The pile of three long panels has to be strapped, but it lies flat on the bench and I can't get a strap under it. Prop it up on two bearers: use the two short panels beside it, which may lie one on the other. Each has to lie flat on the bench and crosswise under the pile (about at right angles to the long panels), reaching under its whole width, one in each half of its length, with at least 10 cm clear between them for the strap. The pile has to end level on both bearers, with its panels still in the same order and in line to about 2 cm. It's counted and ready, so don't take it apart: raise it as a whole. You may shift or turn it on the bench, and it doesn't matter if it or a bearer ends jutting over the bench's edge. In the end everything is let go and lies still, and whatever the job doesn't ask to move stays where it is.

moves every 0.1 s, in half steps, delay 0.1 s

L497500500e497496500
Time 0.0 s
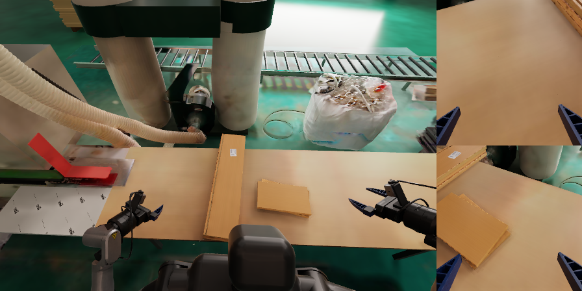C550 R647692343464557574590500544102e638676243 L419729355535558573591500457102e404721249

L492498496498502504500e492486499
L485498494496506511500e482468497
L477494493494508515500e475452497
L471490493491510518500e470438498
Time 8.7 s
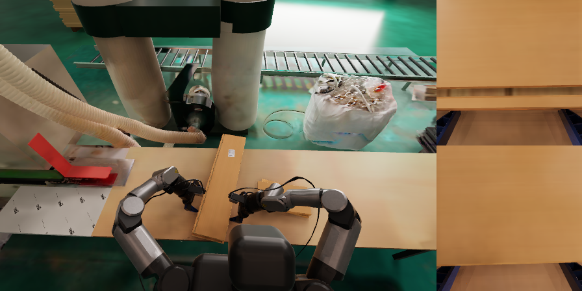C550 R516760355442580515526500597102e601660317 L474759365553584487474501403102e418674318

R472490487 L496498488
R472490487501500502500e480486504 L497496490
R469490487e467478504 L492496486497504497500
R470490488 L494498487
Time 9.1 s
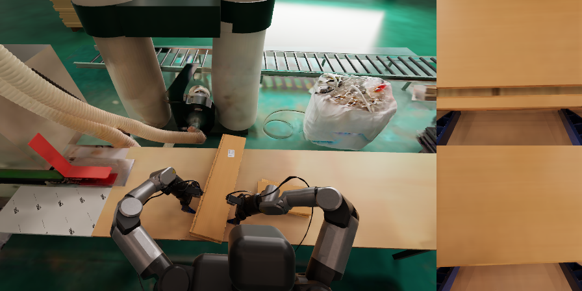C550 R512760352443580517528500596102e594655318 L471760364553583485472501404102e416674316

R471490490503502503500 L496498488
R466490486 L490496488499504498500
R473488489e463476499 L497496487
R472490491501502504500 L497496487
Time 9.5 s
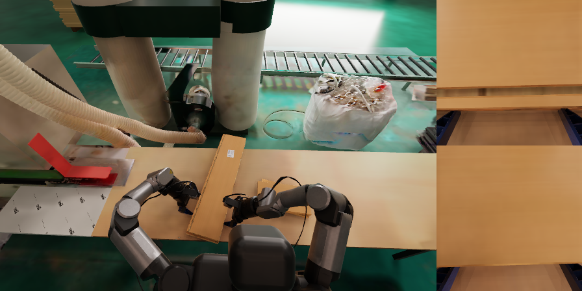C550 R509760349443580518530500595102e585649318 L468759362553584485471501404102e415674315

R467490488 L490498485499504498500
R472488491 L494498487
R472488491503502503500e472486497 L495498484
R466490486e482494499 L489498483497504497500
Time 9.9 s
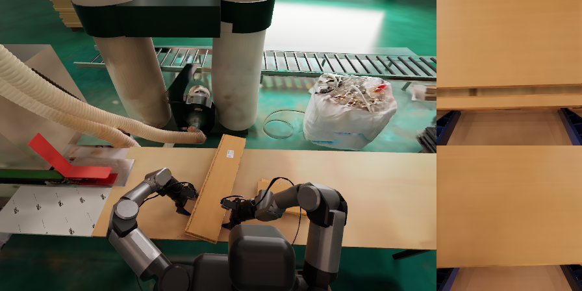C550 R506760347443580518532501595102e579646318 L465759360552584484469501405102e414674314

R470490491 L494500487
R470490491503504503500 L491500489497502500500
R463490486503504503500 L487498487499504498500
R468490489 L491498489
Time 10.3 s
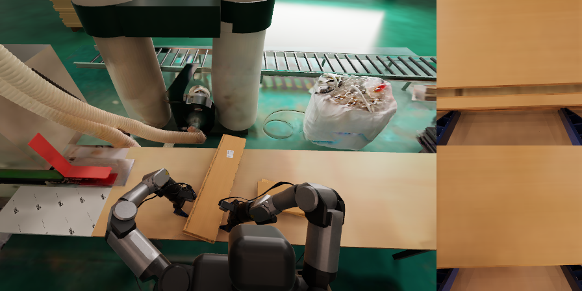C550 R503760345443580520533501594102e578647318 L462759359552584482467501406102e413674313

R467490488503504500500 L491498489
R463492483 L489498486497504500500
R469492487 L494500487
R469490487500502503500 L494498487
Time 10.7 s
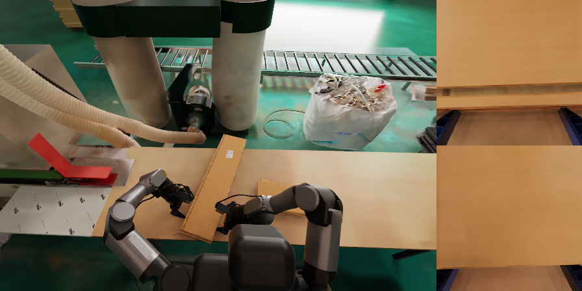C550 R499760343444580522536499593102e578649319 L459759358551584482465501406102e412674312

R465490485501504504500 L489498483497504497500
R470488488 L495498484497504497500
R470490485 L496500485496502498500
R467490485500502503500 L491498482497504497500
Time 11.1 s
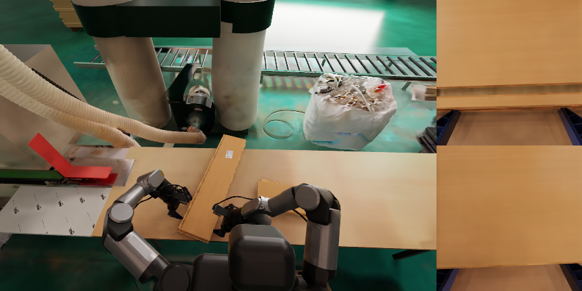C550 R497760341444580523537499593101e579652320 L457759356551584481463501407102e411674311

R470488488 L495498484
R471488490 L497500487
R473490489501500504500 L499500486496504498500
R481492489 L494500489
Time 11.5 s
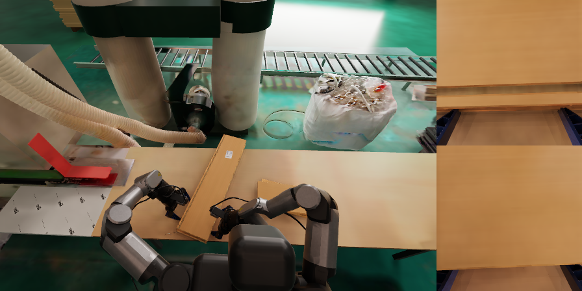C550 R493760338445580524539500592101e581656322 L454759355551584480461501408102e410674310

R492494491 L493502495
R506494495e528516500 L490502500
R515494493e533516499 L484498505
R517488492 L483488508
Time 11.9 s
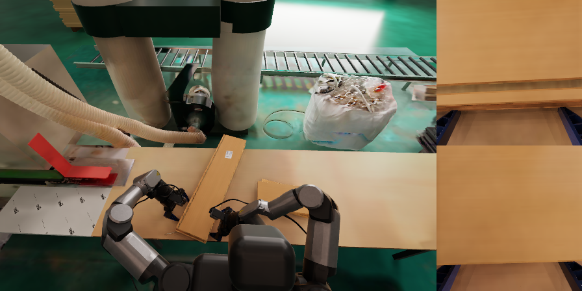C550 R494759336443579524539500592102e584657322 L451759354551583478461499408102e410674310

R515480493 L486480508
R513474497 L488474510
R513474497 L488472510
R513474497 L489470509
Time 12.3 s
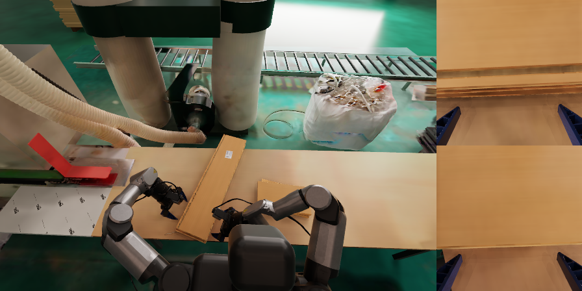C550 R497755335443579524539500592102e588655320 L449756355551583477461499408102e411673310

R512474498e521486488 L490470510e506480501
R509472498e520486487 L492470509e507478502
R506470498 L489472506
R506470498 L491470508
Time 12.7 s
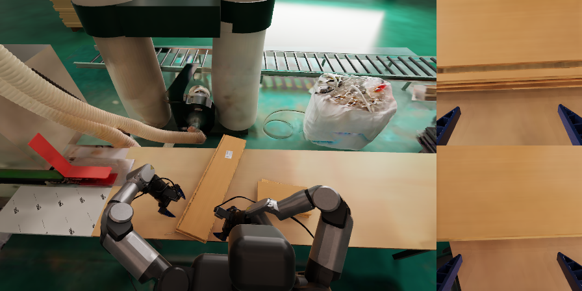C550 R499749334443579524539500592102e591650317 L447749356551583477460499408102e411670310

R507472499 L491470508
R506482501 L497482505
R503494503 L498492504
L500496503
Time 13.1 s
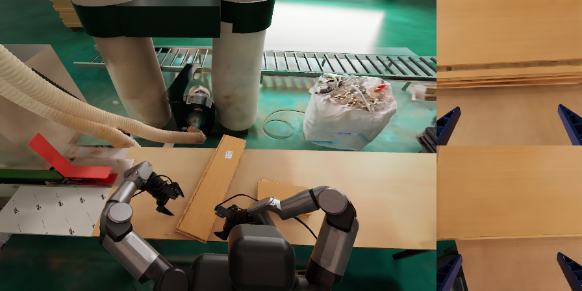C550 R500746334443579524539500592102e591647315 L446747357551583478461499408102e411669310

L500496503
L500496503
L500496503
L500496503
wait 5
R505502509503500503500 L505504509501500502500
R509504521502500506500 L507506518503500503500
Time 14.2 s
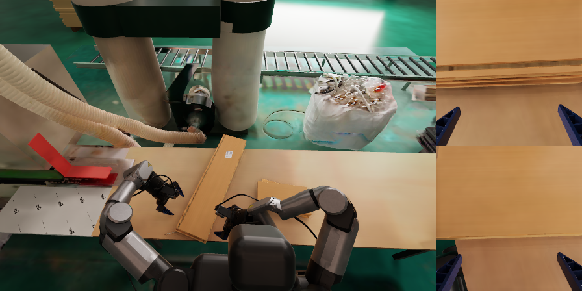C550 R500746335442578525538499592102e593648315 L446746358551583478461500408102e412669311

R510508525501500507500 L510508522502500506500
R510508528503500507500 L509508521502498506500
R513508526503502507500 L509508521502500506500
R510508525502500509500 L508508522502500506500
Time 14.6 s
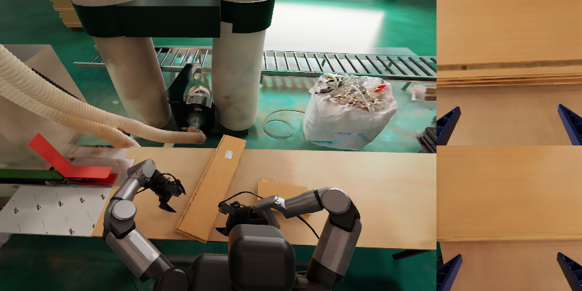C550 R502748341438574526539499592102e597652315 L448748362548585480462500408102e415670313

R508506522502500509500 L508508519502500506500
R510510522 L507510518
R508512522 L508512519e525500521
R507512525 L509516518e526504523
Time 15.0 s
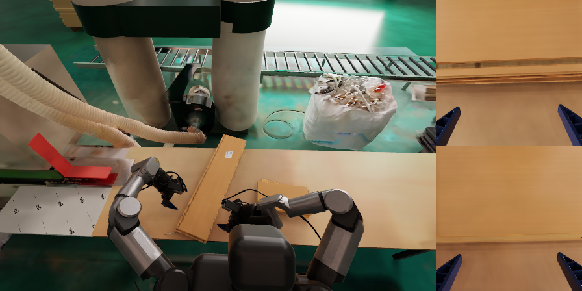C550 R504749346435571527539500592102e601656316 L451749367547586481462500408102e419671317

R509514524 L508516519
R509514524 L511514520
R509514524 L508516517
R505516522 L510518515
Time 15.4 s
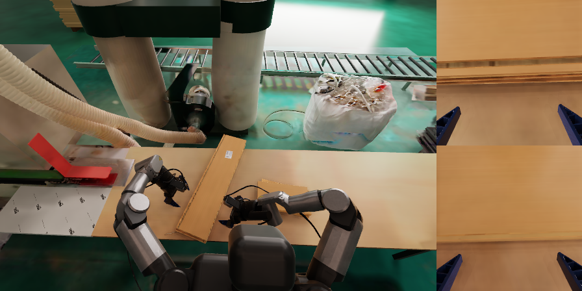C550 R506752351435571527539500592102e600657316 L452751370546587481462500408102e423673321

R503518523 L511520514
R504520520 L514520514
R506520521 L514520514
R504516515 L510518510
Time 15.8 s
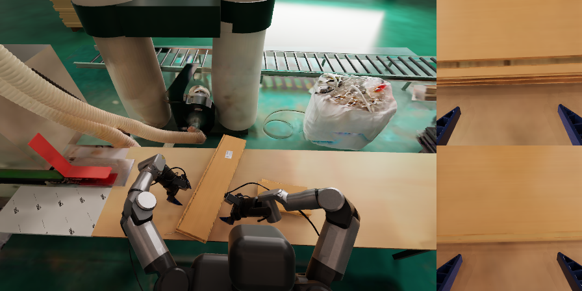C550 R507755356435571527539500592102e598658318 L454755374546587481462500408102e427677324

R500518516 L511520507
R497522515 L515522509
R497520513 L513520507
R493518511 L514518502
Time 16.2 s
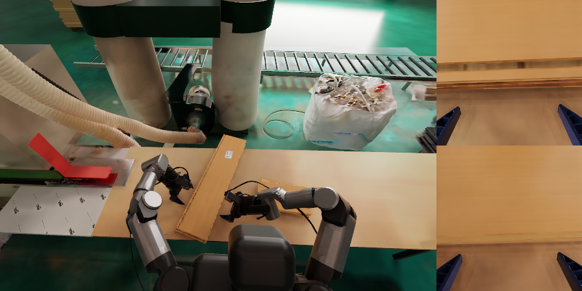C550 R507759359436572527539500592102e595660320 L457759376546587481462500408102e430680326

R488518510 L516518497
R483512508 L521512494
R480504504 L521508491
R481496502 L517500492
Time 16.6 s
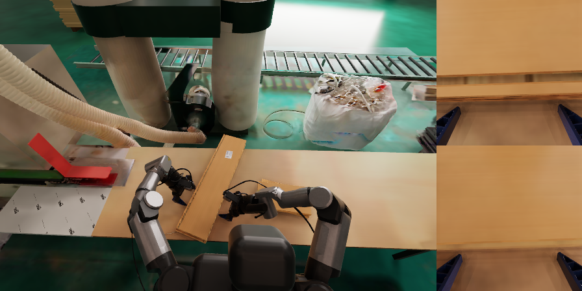C550 R504761361436572527539500592102e593662321 L460760375547586481462500408102e430680327

R484492503 L514500492e502478499
R487492503 L512500493e504480499
R490494503 L512500493
R488492502 L518498491
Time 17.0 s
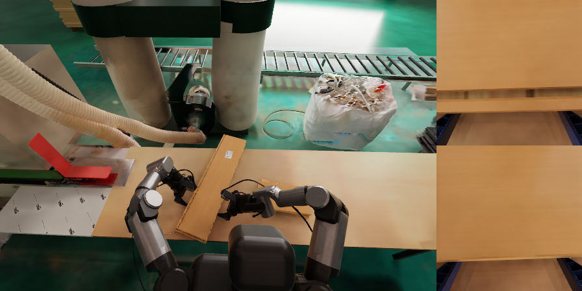C550 R503760362436572527539500592102e591661322 L462760375545587482462501407102e430676326

R485488504 L522498490
R484488500 L519498485
R483488495 L518498481
R479488486 L514498473495502497500
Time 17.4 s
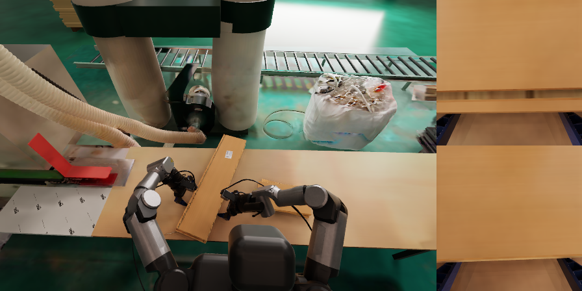C550 R503760362437573527539499592102e590660322 L461760374545588484463502407102e428674324

R475488479 L512498467495502497500
R473488473 L511500466495502497500
R472488471 L511500466495502497500
R472488471 L511500466495502497500
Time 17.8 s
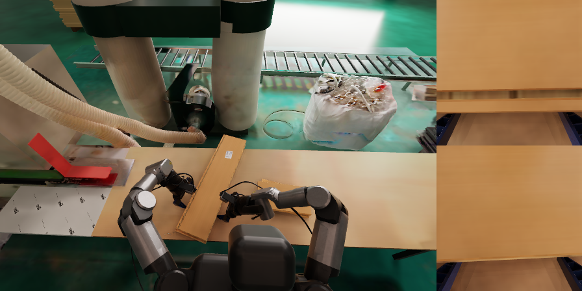C550 R502760359438573528540499592101e592662322 L460760371545588484463501407102e425672322

R470486473 L510500464495504497500
R470486473 L510500464496504495500
R470486473e513524503 L511500466496502495500
R469486471499496506500e513524503 L511500466495502497500
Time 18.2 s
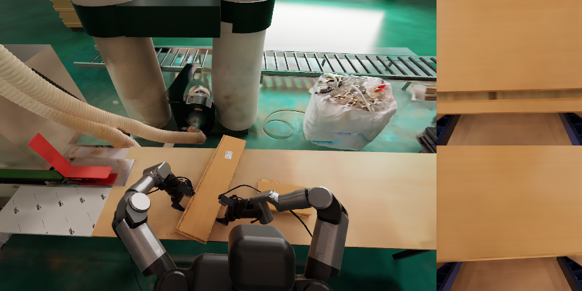C550 R500760354438573528540499592101e594665322 L459760366545588484463502407102e421670319

R469484471499496506500 L510498464495502497500
R470484473 L510498464495502497500
R470484473 L510500464495502497500
R469484471 L510500464495502497500
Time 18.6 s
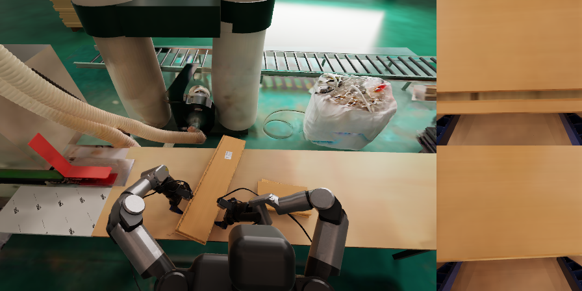C550 R498761350438573528540499592101e595668322 L457760362545588484463502407101e418668316

R469484471 L510500464493502495500
R469484471499496506500 L510500464493502495500
R469486471499496506500 L510500464495502497500
R469486471501496504500e500522503 L510500464495502497500
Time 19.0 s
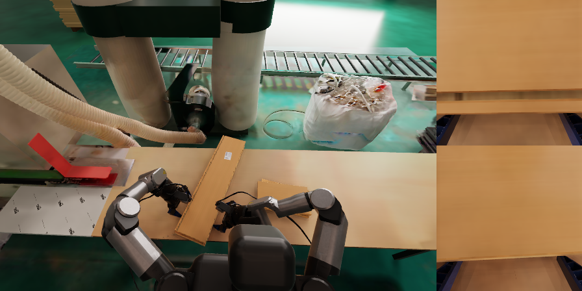C550 R497761346438574528540499592101e596670322 L455760358545588484463502407101e415667313

R469484471501496504500e498522504 L510498464495502497500
R468484469499496506500 L508498462495502497500
R469484471499496506500 L508500462495502497500
R469484471501496507500 L510500464493502498500
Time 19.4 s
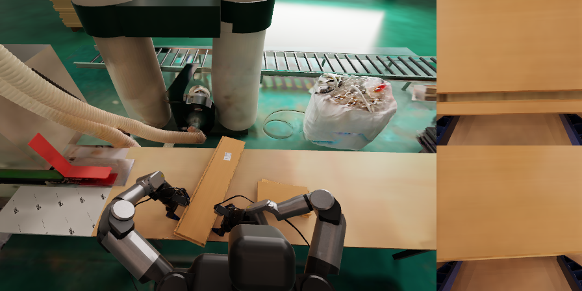C550 R495761341438574528540499592101e596673323 L453760354545588484463502407101e412665309

R470484473502496506500 L508500462493502498500
R471484474501496504500 L511498466495502497500
R472484479499496506500 L512498470495502497500
R480488485501496507500 L506500479495502497500
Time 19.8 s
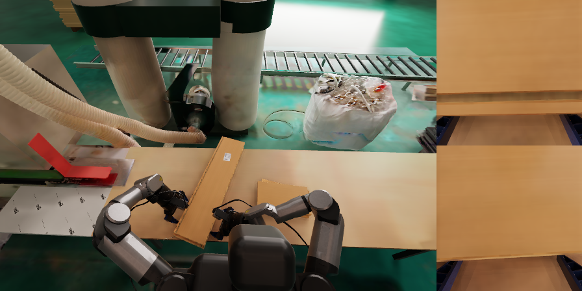C550 R493761338438574527540500592101e595675323 L452760351545588484462502407101e410665307

R487492490502496506500 L500502487495502497500
R494496492 L495504491495502497500
R499500493 L490506498
R508498491 L485502504
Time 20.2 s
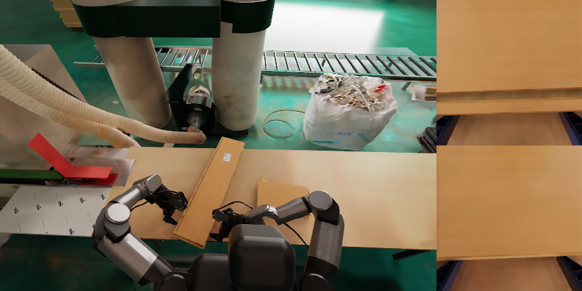C550 R493760336436572527538500592102e597676323 L450760350546587481461500408102e410666307

R515498490 L482500507
R517492492 L483494508
R518486491 L483488508
R514478492 L487480506
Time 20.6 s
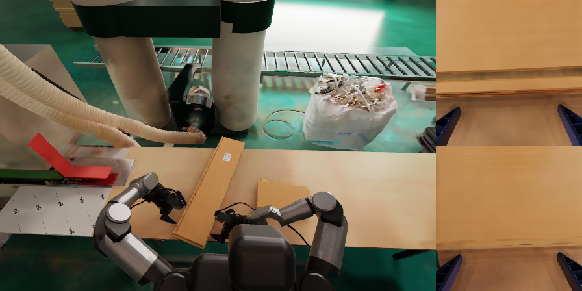C550 R497758335436572527539500592102e600675321 L447758351546587481462500408102e410666307

R511474494 L491476505
R507474497 L492476506
R505472496 L494476505
R503470497e511484491 L494474505
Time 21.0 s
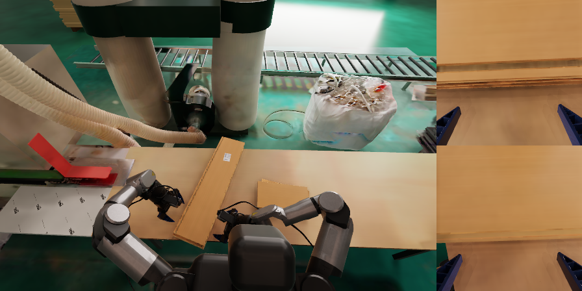C550 R499754334436572527539500592102e602671320 L445754352546587480462500408102e410665306

R503468497e511482491 L494472505
R502468499 L495472504
R500468497 L495472504
R499468498 L498474504
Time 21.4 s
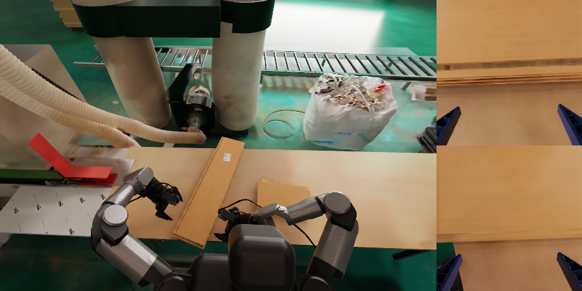C550 R499749334436572526539501592102e604667318 L444748352546586480461500408102e410663305

R498480501 L498486504
R497492500 L498496501
hold
hold
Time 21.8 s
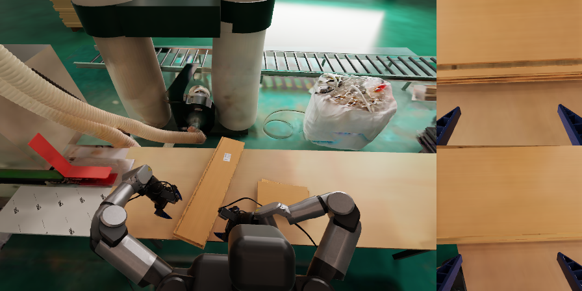C550 R499746334436572527539500592102e604664317 L444746352546587481462500408102e410662305

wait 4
R498498504e500498500
R490490516505496503500e498498501
R479480535512494508500e497498503
R473474553519492511500e494498502
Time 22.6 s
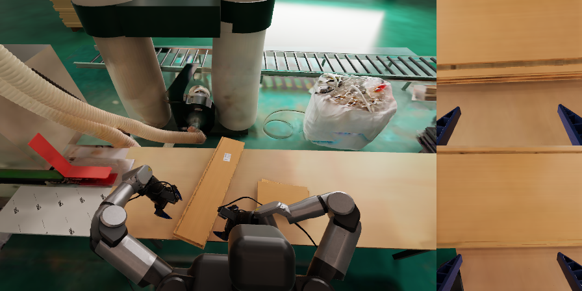C550 R496743339432567529535496593102e604664317 L444746352546587481461500408102e410662305

R469466564524488511500e493498503
R468460575527484511500e493498503
R468454582533480509500e491498505
R473450588540478509500e491498505
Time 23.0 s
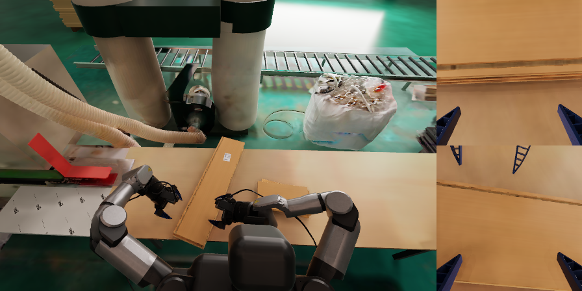C550 R490735352424556532525480595102e603664318 L444746352546587481461500408102e410662305

R479450586543474506500e488496504
R490456583544472500500e488496504
R498460581547470495500e488496504
R510472576551468490500e487496506
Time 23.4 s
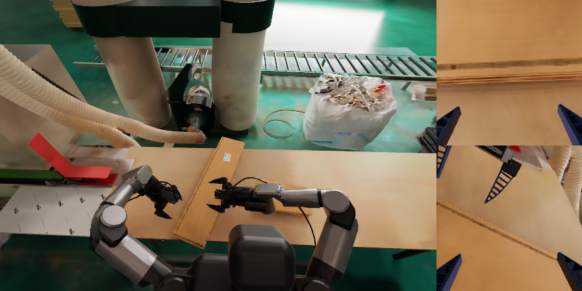C550 R487724370415543530501444583102e600663319 L444746352546587481461500408102e410662305

R525486570552464481500e488498504
R541500564550464473500e488496504
R560514565546466465500e488496504
R576526562543466461500e487496506
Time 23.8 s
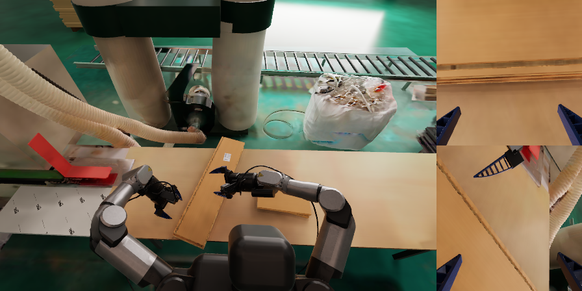C550 R497726382418552523466422553102e598663320 L444746352546587481461500408102e410662305

R597534563538468454500e485496504
R617540562531470449500e485496504
R633538560526474446500e485496504
R649536554522480444500e487494503
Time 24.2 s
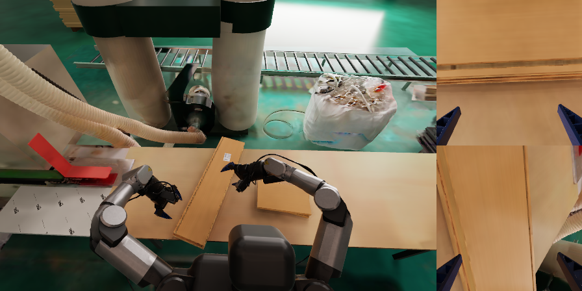C550 R518733392434573520433431527102e595662320 L444746352546587481461500408102e410662305

R658526550516484443500e488494502
R666516541509488444500e487496503
R663502533505492449500e490496503
R660492523502496452500e491496502
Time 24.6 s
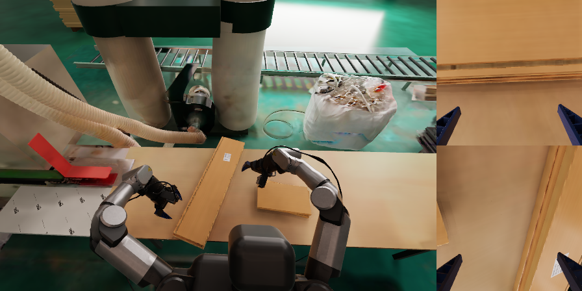C550 R557738401470593521407467514102e593661321 L444746352546587481461500408102e410662305

R647484513498500456500e491496502
R629480504497502461500e490496503
R608478497498502468500e493496501
R589478495496504475500e496498501
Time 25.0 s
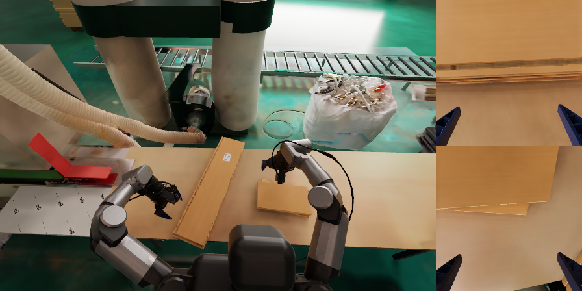C550 R583734401496598518401494515102e591661321 L444746352546587481461500408102e410662305

R566480496496504483500e494500502
R533488496498502491500e497500500
R513496497e500498500
R503496500
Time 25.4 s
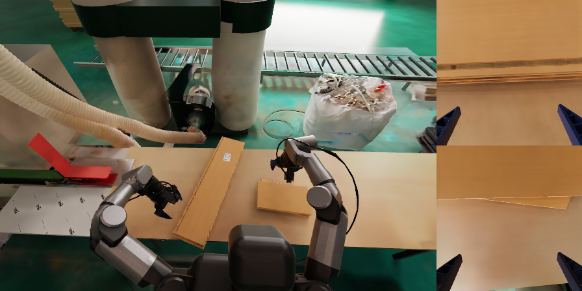C550 R590732401502599517401500516102e591661321 L444746352546587481461500408102e410662305

hold
hold
hold
L495502491497494497500e495502494
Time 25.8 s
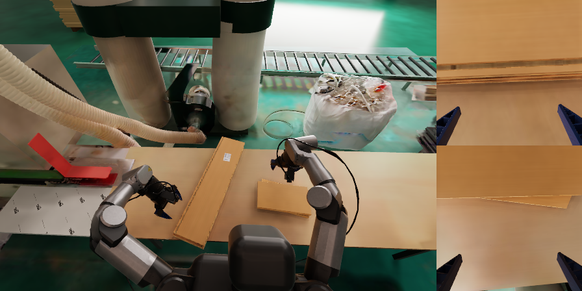C550 R590732401502598517401500517102e591661321 L444746352547586481462500407102e408663303

L482506468489482493500e481504477
L466514435479466486500e464508452
L459518405470452478500e451514426
L462518386463440470500e446520405
